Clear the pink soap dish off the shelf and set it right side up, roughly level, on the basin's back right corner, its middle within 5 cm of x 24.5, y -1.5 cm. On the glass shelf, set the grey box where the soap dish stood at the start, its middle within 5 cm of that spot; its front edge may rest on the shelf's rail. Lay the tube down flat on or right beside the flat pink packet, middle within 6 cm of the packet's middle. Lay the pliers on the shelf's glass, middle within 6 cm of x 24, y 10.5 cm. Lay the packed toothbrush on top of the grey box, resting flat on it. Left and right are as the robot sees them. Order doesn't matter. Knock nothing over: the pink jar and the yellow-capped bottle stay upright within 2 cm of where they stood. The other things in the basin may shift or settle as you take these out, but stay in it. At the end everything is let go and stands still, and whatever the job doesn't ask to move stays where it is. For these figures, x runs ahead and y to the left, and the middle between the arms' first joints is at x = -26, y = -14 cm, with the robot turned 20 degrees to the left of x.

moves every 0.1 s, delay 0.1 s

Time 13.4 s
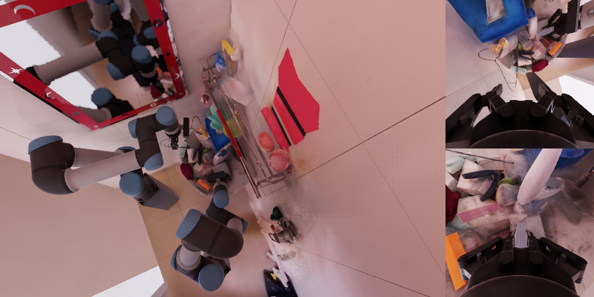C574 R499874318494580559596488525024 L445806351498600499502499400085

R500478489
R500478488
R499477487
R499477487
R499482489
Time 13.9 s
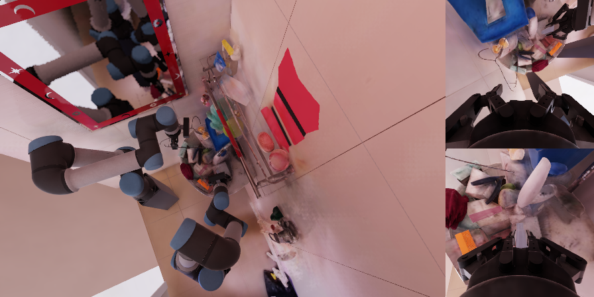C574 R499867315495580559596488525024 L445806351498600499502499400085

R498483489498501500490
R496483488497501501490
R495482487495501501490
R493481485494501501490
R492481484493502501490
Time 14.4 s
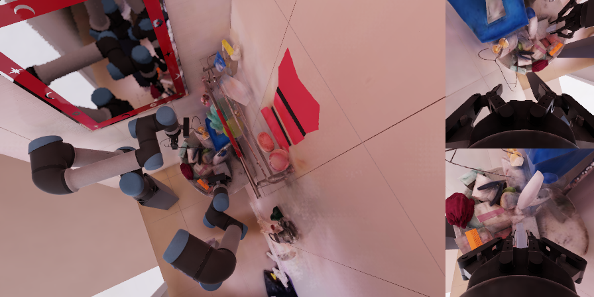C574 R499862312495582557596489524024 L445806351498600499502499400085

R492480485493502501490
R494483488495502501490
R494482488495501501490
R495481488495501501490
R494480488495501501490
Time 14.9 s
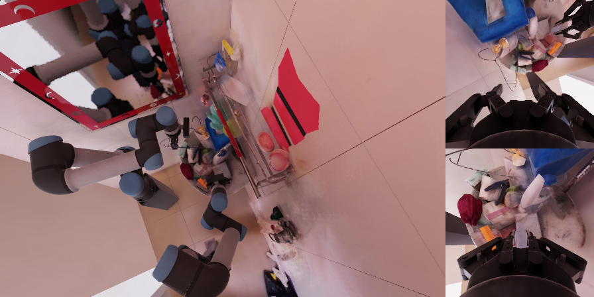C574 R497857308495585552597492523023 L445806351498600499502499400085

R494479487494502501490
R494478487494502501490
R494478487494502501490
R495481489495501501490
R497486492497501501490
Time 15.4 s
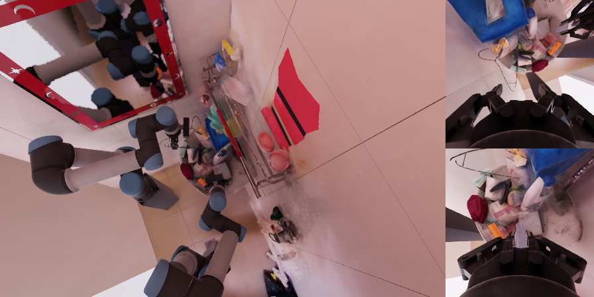C574 R495851304495588547597494522023 L445806351498600499502499400085

R498491495
R499495497
R499497499
R500498500
R500498500
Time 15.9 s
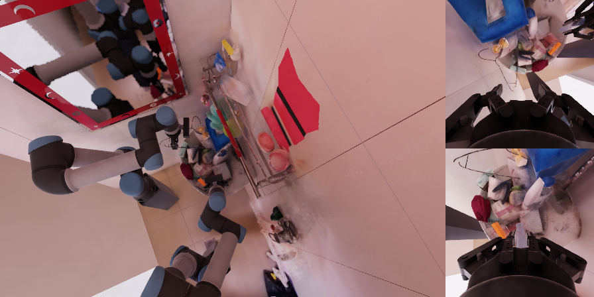C574 R494849303494589545598495522023 L445806351498600499502499400085

hold
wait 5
R503492503501501500490
R509468510505502500490
R518431518510505500490
R527386522516508500490
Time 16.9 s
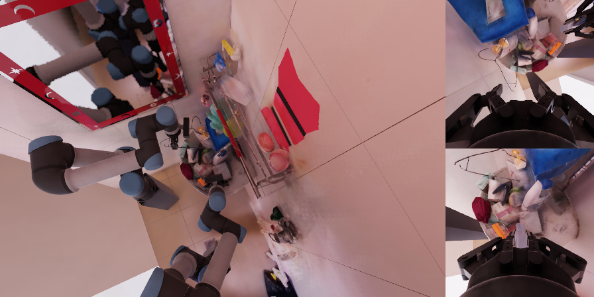C574 R495845304495588547598495520023 L445806351498600499502499400085

R524398519515507500490
R526363512519508499490
R518394506515506499490
R516358495520508499490
R510389492515506499490
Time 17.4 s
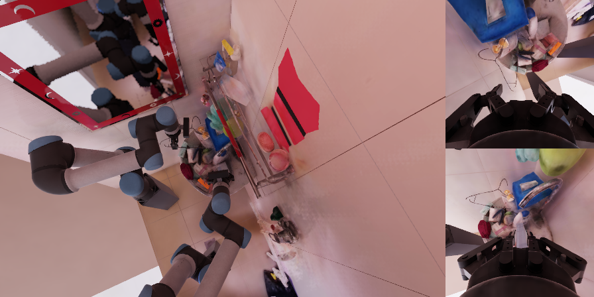C574 R502810309500578562599491512023 L445806351498600499502499400085

R503353476520508498490
R500385478515506499490
R489354459520507498490
R489388465515505498490
R474366446519506497490
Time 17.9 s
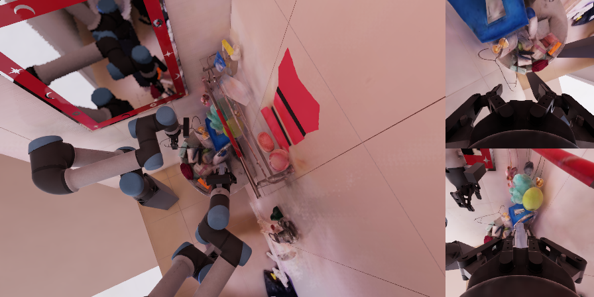C574 R503770302506566575599488503023 L445806351498600499502499400085

R477399456514504497490
R462386440517505496490
R469416452513503497490
R458410442514504497490
R453417440514503497490
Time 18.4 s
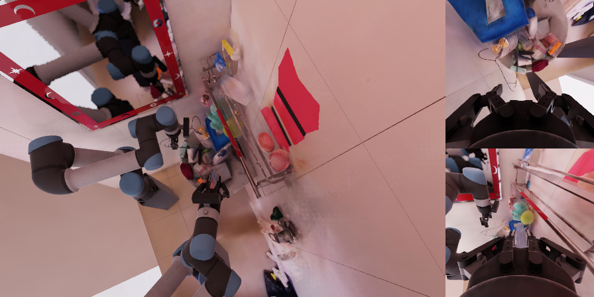C574 R494739287511552584599485496023 L445806351498600499502499400085

R456430446512503497490
R466451460509502498490
R478470475505501498490
R488485487
R495493494
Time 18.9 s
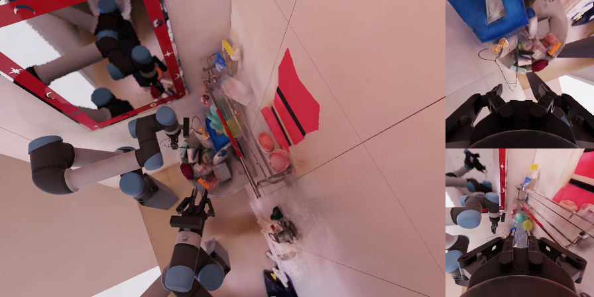C574 R483722275514544589598483493023 L445806351498600499502499400085

R498497498
hold
hold
hold
hold
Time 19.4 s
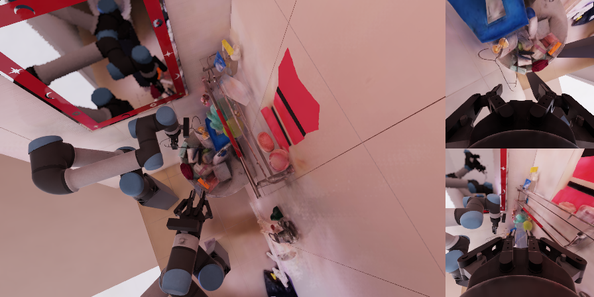C574 R483721274515543589598482492023 L445806351498600499502499400085

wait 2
R502498502
R506490507499500501490
R512478515499500502490
R519464526497500503490
R528452539496499504490
R536443554495499505490
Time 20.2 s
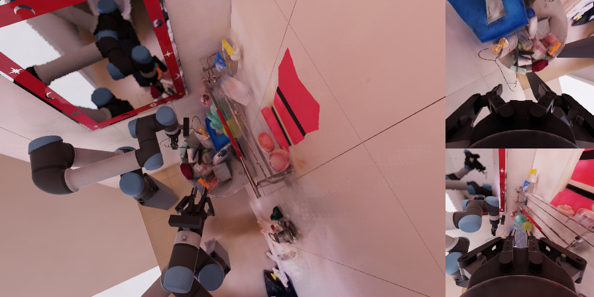C574 R486715278514544588598484493023 L445806351498600499502499400085

R543439570494499505490
R548439587493498505490
R552444603493498505490
R540460584494499504490
R540469594494499504490
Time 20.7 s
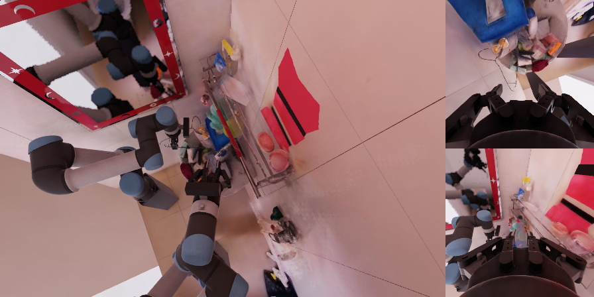C574 R500697301510550586599488495023 L445806351498600499502499400085

R539480603493499504490
R538488618493499504490
R530495596494499504490
R526504602494499503490
R522514604494499503490
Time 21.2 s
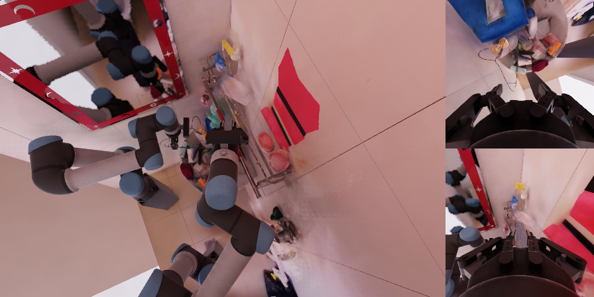C574 R510691331507556582600492497023 L445806351498600499502499400085

R518522608493499503490
R514529608493499503490
R509533598494499502490
R505532582495499502490
R502527560496499501490
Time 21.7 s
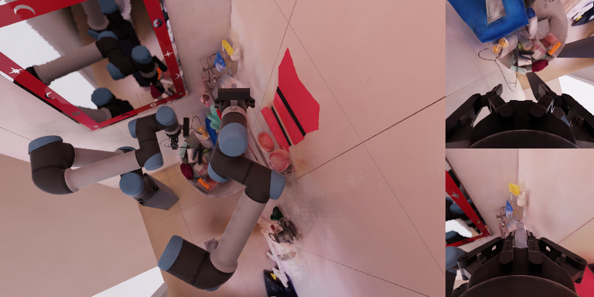C574 R515698362505561579600494498023 L445806351498600499502499400085

R501519539
R501512522
R500507511
R500504505
R500502502
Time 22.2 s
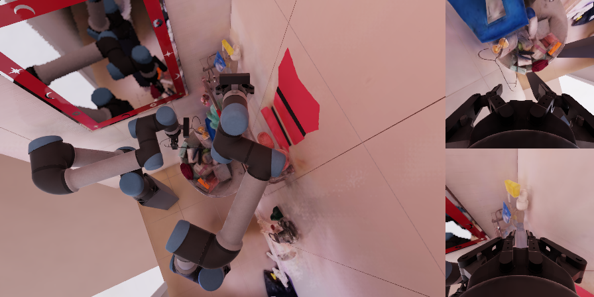C574 R515702372504563578600494499023 L445806351498600499502499400085

hold
hold
hold
R500506501498500500490
R500512502497499500490
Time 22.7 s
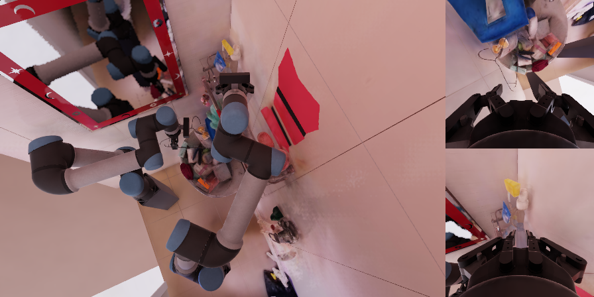C574 R515703372504563577600495499023 L445806351498600499502499400085

R499517504495499500490
R499521505494498500490
R499524506493498500490
R499525507492498500490
R499526507492498500490
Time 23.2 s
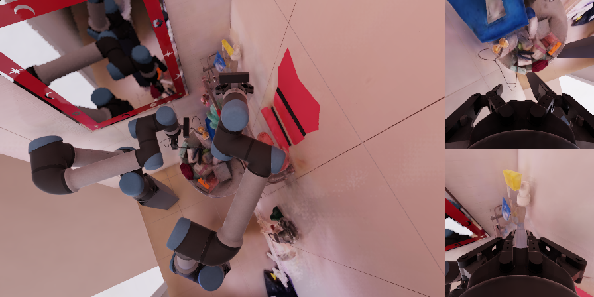C574 R515708373503567574600495501023 L445806351498600499502499400085

R499522506493498500490
R500519504495499500490
R500516503497499500490
R500515501
R500515501
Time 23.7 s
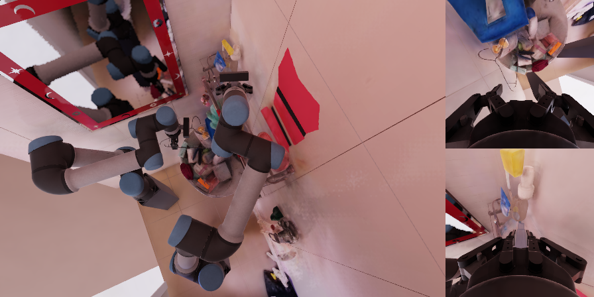C574 R515714375502571570600495502023 L445806351498600499502499400085

R500511500499500500515
R500507499499500500515
R500506500499500500515
R500506500499500500515
R500506500499500500511
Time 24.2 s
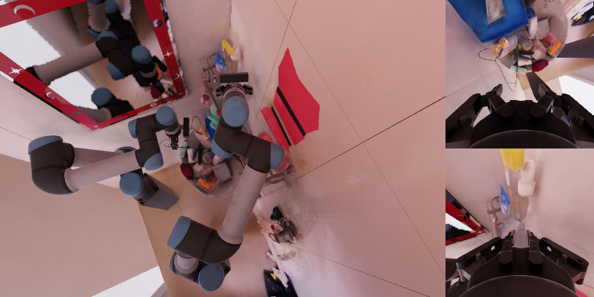C574 R515715375502571570600495502038 L445806351498600499502499400085

R500504500
R500502500
hold
hold
hold
